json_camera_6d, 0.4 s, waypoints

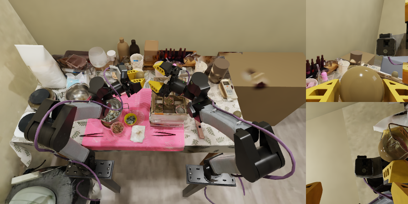R 4 -108 698, -88 -44 16, -23 69 69, 71. L -55 -109 762, 88 -45 11, 43 68 -59, 42. Camera 840, 0 -55 -84
{"right": {"position": [0.004, -0.108, 0.698], "rotation": [0.412, -0.572, 0.710, -0.226, 0.690, 0.687], "gripper": 0.071}, "left": {"position": [-0.055, -0.109, 0.762], "rotation": [-0.191, -0.574, -0.796, 0.425, 0.683, -0.594], "gripper": 0.042}}

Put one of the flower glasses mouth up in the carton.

{"right": {"position": [0.003, -0.115, 0.688], "rotation": [0.412, -0.587, 0.697, -0.252, 0.662, 0.706], "gripper": 0.070}, "left": {"position": [-0.056, -0.148, 0.703], "rotation": [-0.360, -0.352, -0.864, 0.481, 0.723, -0.495], "gripper": 0.000}}
